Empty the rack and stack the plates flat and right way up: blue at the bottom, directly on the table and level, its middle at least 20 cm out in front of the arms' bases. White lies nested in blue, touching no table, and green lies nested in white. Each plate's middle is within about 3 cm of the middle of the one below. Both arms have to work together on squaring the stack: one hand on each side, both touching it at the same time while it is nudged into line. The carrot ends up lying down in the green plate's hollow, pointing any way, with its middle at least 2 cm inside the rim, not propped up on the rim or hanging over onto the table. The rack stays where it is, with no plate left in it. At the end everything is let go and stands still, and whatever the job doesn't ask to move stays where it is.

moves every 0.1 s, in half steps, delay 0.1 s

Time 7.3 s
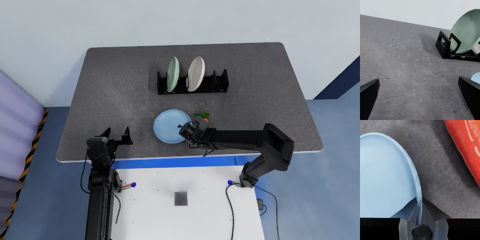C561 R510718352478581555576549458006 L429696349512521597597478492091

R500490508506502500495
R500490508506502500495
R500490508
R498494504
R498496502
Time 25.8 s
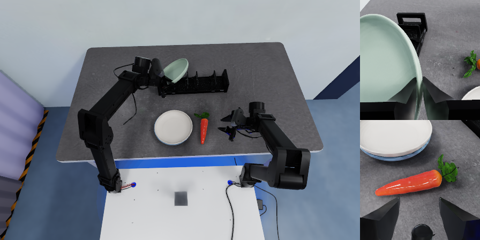C561 R547705358427563528536501593046 L491680399575558533527518406006

L476546391527548523494
L478550385525544521494
L478550383525542521494
L478550387527542521494
L476550391527540521494
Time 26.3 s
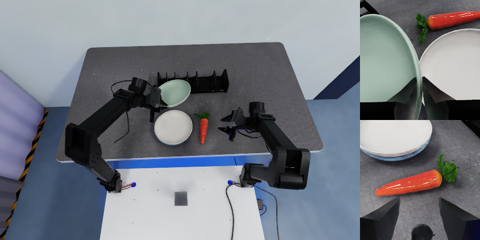C561 R547705358427563528536501593046 L484694373570569521489538408006

L476552389525540521494
L478550395523538519494
L479548401521536519494
L484532427515526513494
L491518447512520509494
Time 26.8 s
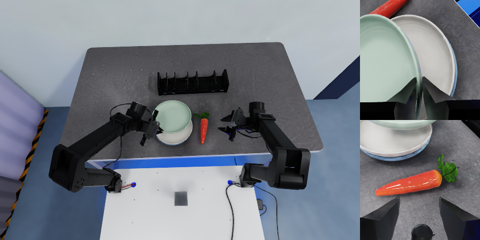C561 R547705358427563528536501593046 L478709347560579515454549426006

L498504472506510502494
L501498486500506498494
L502494492
L502494492
L502494492496502496494
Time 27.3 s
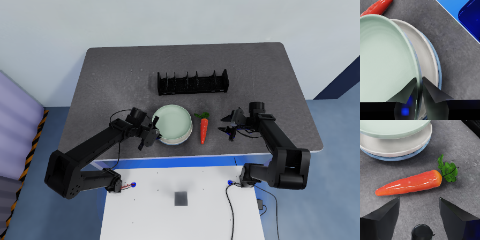C561 R547705358427563528536501593046 L477710344558580516450550430006

L502494492496502496494
L502494492496502496494
L502496492
L502496496
hold
hold
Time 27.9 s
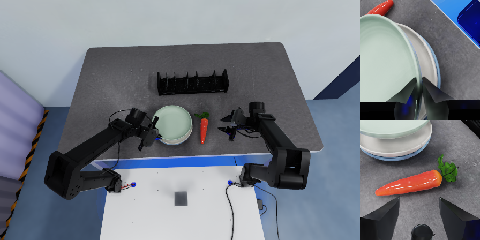C561 R547705358427563528536501593046 L477710343560579514450550429006

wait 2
L500512502
L502526504
L502536504
L504536506
L504532508
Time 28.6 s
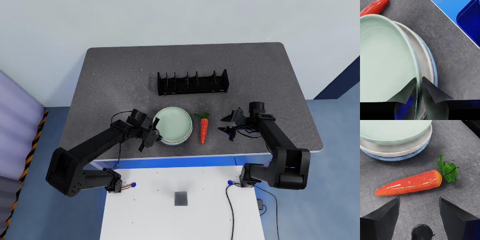C561 R547705358427563528536501593046 L477714344560579513450550429006

L504530506
L502516504504500500514
L500504502504500500509
L500492500502500500516
L498490496500500502510
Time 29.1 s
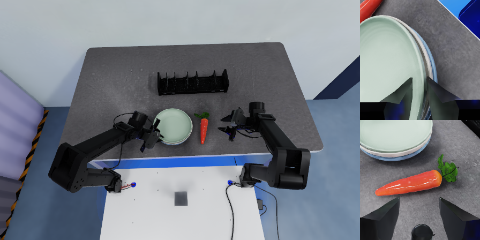C561 R547705358427563528536501593046 L478717345560578515451552430019

L496494496498500502506
L496502496
L496506496
L498504498
L498504498
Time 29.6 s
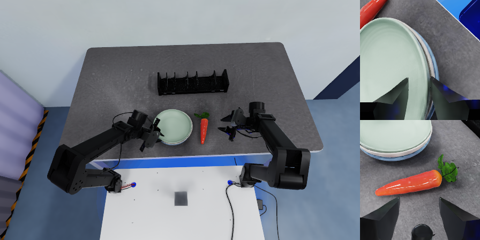C561 R547705358427563528536501593046 L478716345561578515450551430024

L498504498
L498504498
L498504498
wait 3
R488500503499492488500 L486476493498494504506
R474500507495484474500 L475450485496490506506
R461506510492478456500 L464460504483474513508
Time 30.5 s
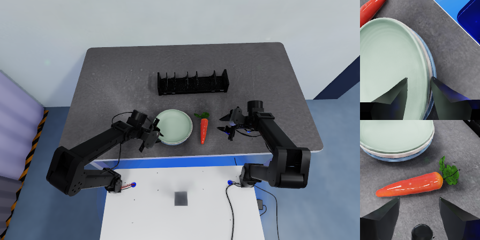C561 R544704359429567523530499595046 L476711343559579516451550429029

R457510510489474443500 L455490524469458522506
R455514512489472439500 L450506535463448526508
R455516510489472437500 L450504535465446526505
R447526509489474441500 L450504535465448526507
R441532509491476445500 L450504535465448526505
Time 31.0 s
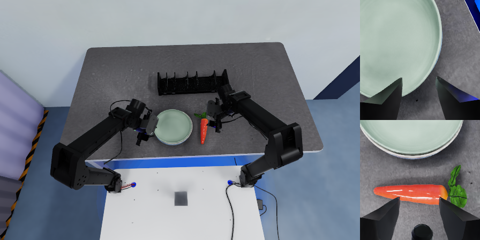C561 R530705362458591505506497600046 L467709351540591513472525407039

R454532505492484460500 L454510536467450526507
R468526504496492472500 L456512536469454524505
R490516503497498484500 L467512526477464519505
R502508500498500492500 L475510517483474513500
R508504500 L486506507490488505500
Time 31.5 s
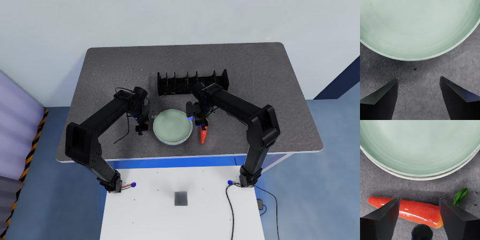C561 R520711364480598498494501600046 L458711360520598501505500400049

R506504500 L492504502496494502500
R506502500
R508502500
R506502500
R504502500
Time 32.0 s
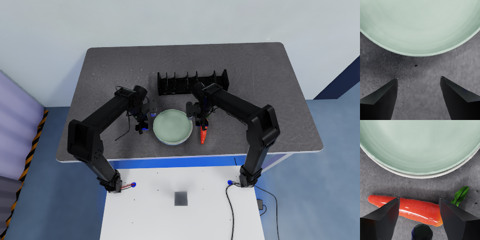C561 R521711364481598498494501600046 L458712360519598500508498400049

hold
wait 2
R492524500 L508522500
R486548501 L518544499500502502500
R478560499 L528554502
R476556501502498498500 L530552504500502500500
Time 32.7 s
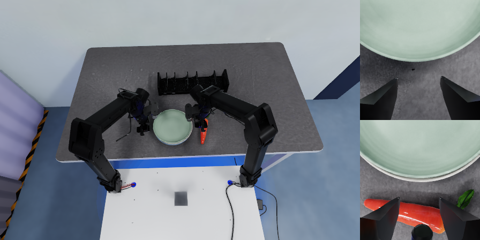C561 R519716364482598497495502600046 L459717359518598498507497400049

R476540501 L526540507
R480530501 L522530505
R482524499 L520524505
R482524497 L518524505
R480514499 L510516503
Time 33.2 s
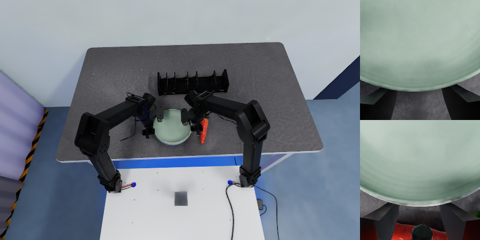C561 R516725364484599498494502600046 L464725360517598498507497400049

R480504499 L504506500
R478500501 L502502500
R474498501500500506500 L498500500
R478498501500500506500
R482496499500500506500 L506500500
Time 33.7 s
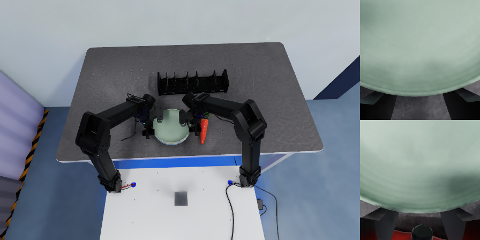C561 R514727363486599497495502600046 L462727360516599499508497400049

R484496499500498508500 L508500500
R484496499502498506500 L508500500
R484496499502498506500 L508500500
R484496499500498506500 L508498500
R486496501500498506500 L508498498
R486496501500498506500 L508500498
R486496499500498506500 L508500498
R488496499500500506500 L508498498
R488498499500500506500 L508498500
R488498499500500506500 L508498498
R488498499500500506500 L508498498
R488498499500500506500 L508498498
R488498499500500506500 L508498498
R488498499500500506500 L508498500
R488498499500500506500 L506498498
R498496500500500506500 L496498498
R508494500500500506500 L486496497
R526472501500504506500 L466474496
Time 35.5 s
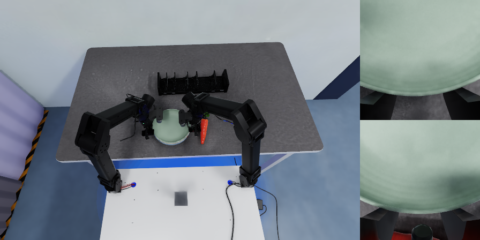C561 R514726363484599497495502600046 L462727360518598499507497400049

R544454502500510502500 L446454497
R554458499498534494500 L400446491502496508500
R559476491495554488500 L363448482499496514500
R557486489493566486500 L355454476497496516500
R558488493495570486500 L365460473495500516500
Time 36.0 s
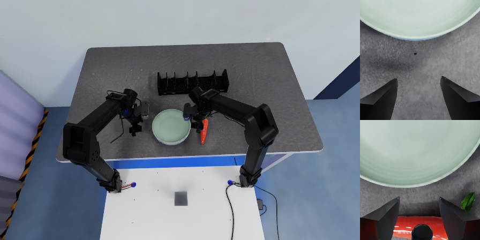C561 R517716364476597502516502599046 L448714359525597501507500400049

R556492493497570486500 L395472478495500514500
R552496493497570484500 L419482480493500514500
R548500495497570486500 L449494483493498514500
R544502494497570486500 L465500486493496514500
R542502496497572486500 L471504488493496514500
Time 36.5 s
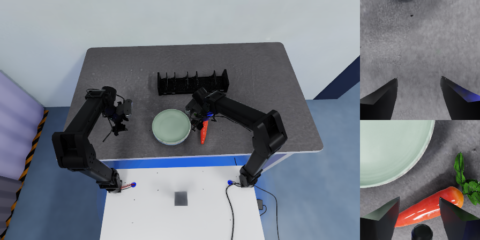C561 R522712363480597510562504578046 L434708357525597501505500400049

R542502494497572486500 L471504488495496514500
R544504494497572484500 L471504488495496514500
R546504495497572484500 L471504488493494514500
R546502495499572484500 L476506491493496512500
R544500496499572484500 L484504495498498508500
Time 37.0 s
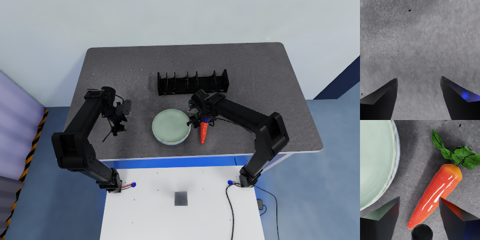C561 R524711362488598515595507532046 L432708356521598500505498400049

R544500496499568484500 L490502497
R544498498501564484500 L494500498
R542500500501548484500
R540500502501536484500
R538502502503522484500
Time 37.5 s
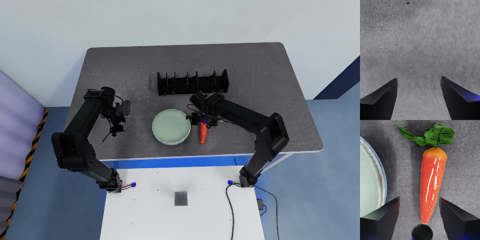C561 R526710361494599515600507494046 L430709356519598500506498400049

R536502502503512482500
R534502504503506482500
R534502504503504484500
R536504504503504484500
R536504504503504484500
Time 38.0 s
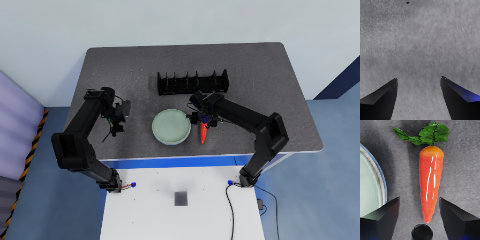C561 R527710361497599515599505488046 L430709356519598500506498400049

R528502504503502486500
R518502501503502490500
R510502501
R506502500
hold
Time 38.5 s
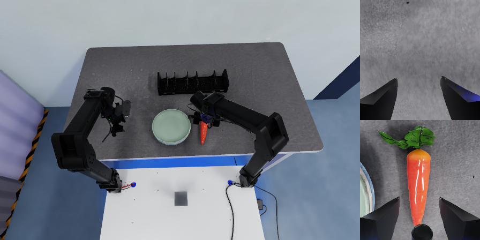C561 R531710361503599516599500487046 L430709356519598500506498400049

hold
R500526500
R496552502
R495568510
R493568516
R495554516
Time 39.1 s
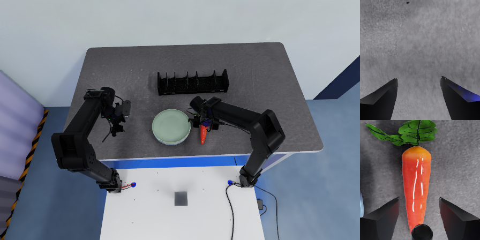C561 R531721361504599515599498486046 L430709356519598500506498400049

R495542514
R495522510
R498508506
R498502504
hold
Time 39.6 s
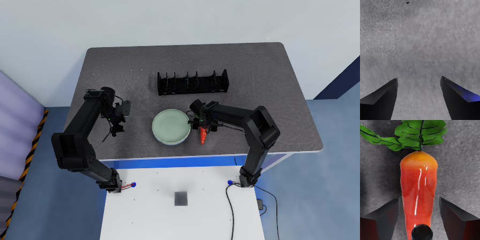C561 R531727363504599516599499486046 L430709356519598500506498400049

hold
R498500502500500502460
R500500502500500502460
R498500500500500502467
R498500500500498502469
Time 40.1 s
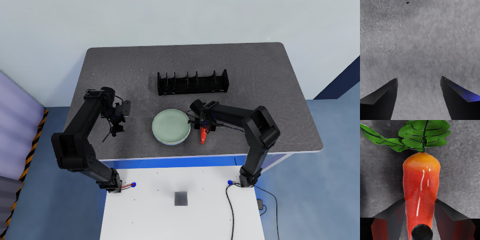C561 R531728363503599517599499486031 L430709356519598500506498400049

R498500500500500502469
R498500500500500502470
hold
R484470499
R470442498
R448412499
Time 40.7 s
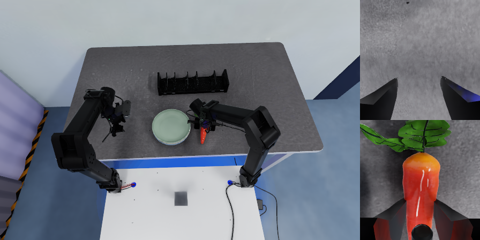C561 R529725363502599516599500487029 L430709356519598500506498400049

R438404497498502498490
R412430493492502498490
R392460490490502495490
R385486486488502497490
R384496488488504497490
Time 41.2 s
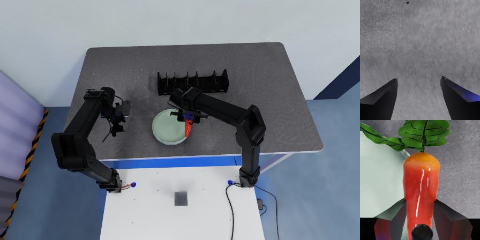C561 R503708364500599513599501488029 L430709356519598500506498400049

R416502491490504497490
R446504491492504498490
R480500495496504496490
R496500498
hold
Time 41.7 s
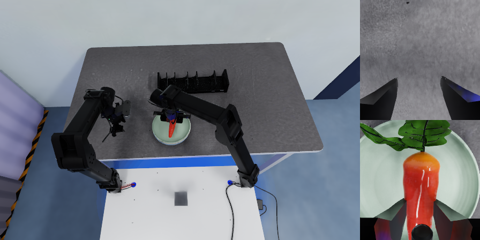C561 R490709363501600509599500487029 L430709356519598500506498400049

hold
hold
R502516500498500498490
R500532498
R500544498496500498490
R500546498
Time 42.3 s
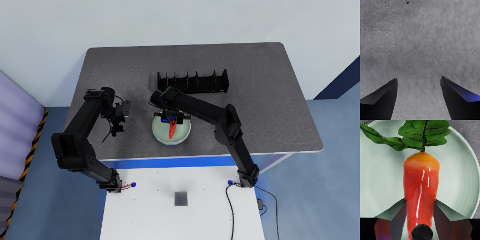C561 R491713362503600508599498486029 L430709356519598500506498400049

R500540498496500500490
R498534500
R500522500496500500520
R500510500498500500520
R502504500498498500516
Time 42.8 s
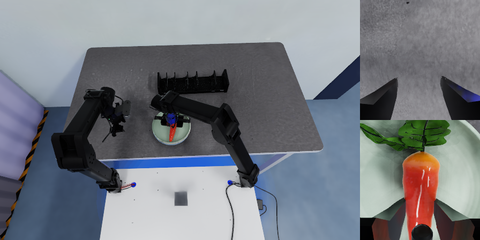C561 R491719362503600506599498486045 L430709356519598500506498400049

R502504500
R502504500
hold
hold
hold
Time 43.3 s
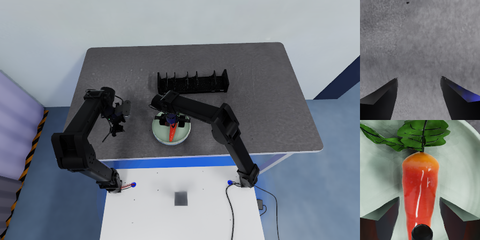C561 R491719362503600505599498487047 L430709356519598500506498400049

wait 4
R500476498
R500450496
R514418493
R529400488
R547406485
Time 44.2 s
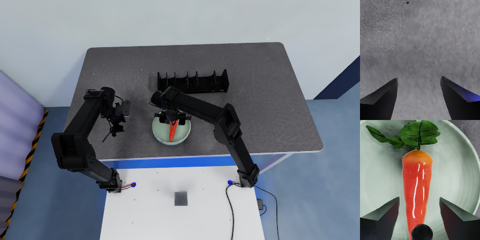C561 R493707361502600505599498487047 L430709356519598500506498400049

R557420485
R547444489
R534462492
R516482493
R508492496
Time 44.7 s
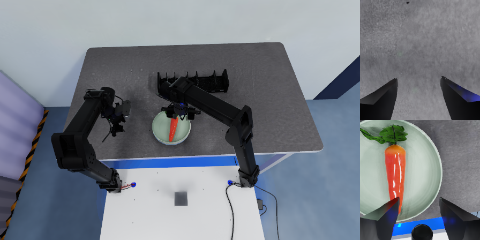C561 R501695359502600505599498487047 L430709356519598500506498400049

R502496496
R502496498
R502496498
R502496498
R500496498
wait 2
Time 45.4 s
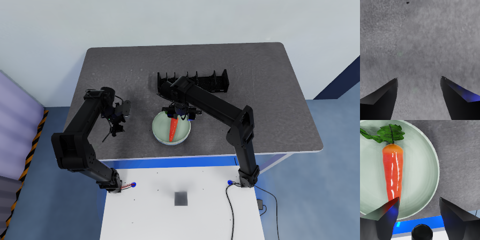C561 R502695359503600505599498487047 L430709356519598500506498400049

hold
hold
hold
hold
hold
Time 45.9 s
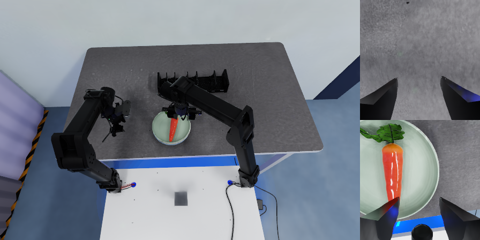C561 R502695359503600505599498487047 L430709356519598500506498400049

hold
hold
hold
hold
hold
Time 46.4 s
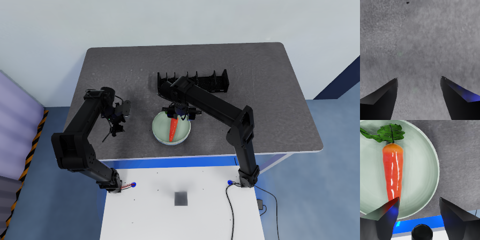C561 R502695359503600505599498487047 L430709356519598500506498400049

done
